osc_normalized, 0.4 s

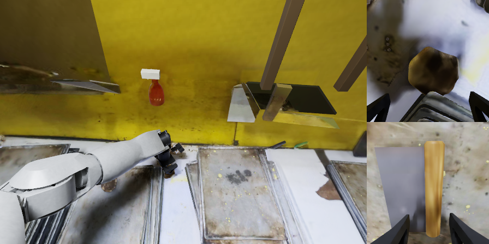R 421 -784 111, 0 0 -100, 99 16 0, 44. L 660 167 57, 2 1 -100, -84 -55 -3, 89. Base. Camera 157 60 858, 71 1 -70, -1 -100 -2

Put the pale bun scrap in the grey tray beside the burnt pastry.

[0.000, 0.000, 0.000, 0.000, 0.000, 0.000, -0.01, 0.006, 0.001, -0.016, 0.003, 0.002, 0.003, -1.00, 0.000, 0.000, 0.000]
